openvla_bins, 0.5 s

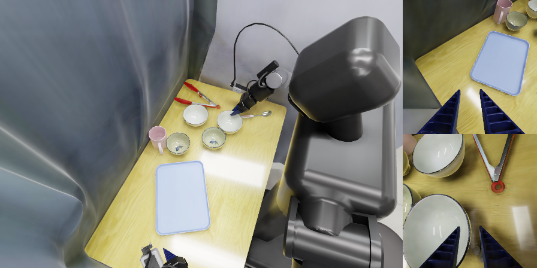R 158 -111 1162, -65 42 63, 29 -63 72, 32. L -123 351 665, -38 -20 90, 86 -43 26, 33. Camera 997, 0 -51 -86

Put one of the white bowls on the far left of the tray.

128 129 128 128 127 129 0 128 128 128 128 128 128 79
